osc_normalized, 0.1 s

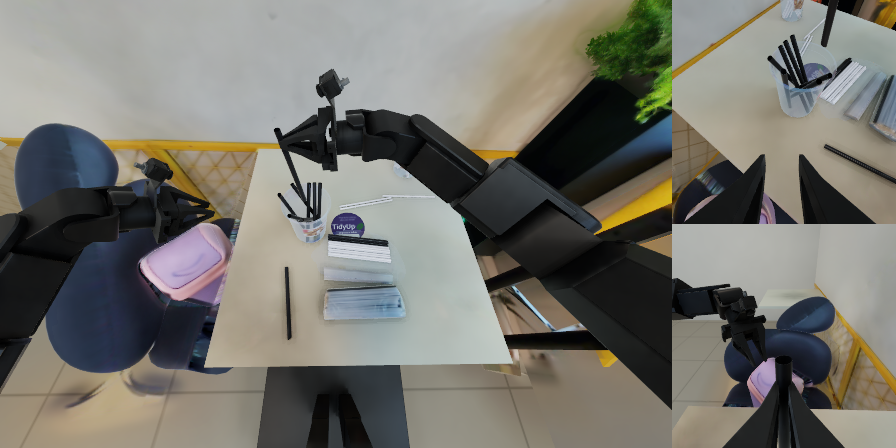R 537 108 392, -4 99 -10, 100 4 0, 6. L 470 291 270, 48 -62 -62, -79 -61 -1, 25. Base. Camera 219 25 654, 50 -2 -87, 0 -100 3

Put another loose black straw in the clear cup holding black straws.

[0.008, 0.018, 0.008, 0.047, -0.003, 0.005, 1.00, 0.000, 0.000, 0.000, 0.000, 0.000, 0.000, 0.48, 0.000, 0.000, 0.000]
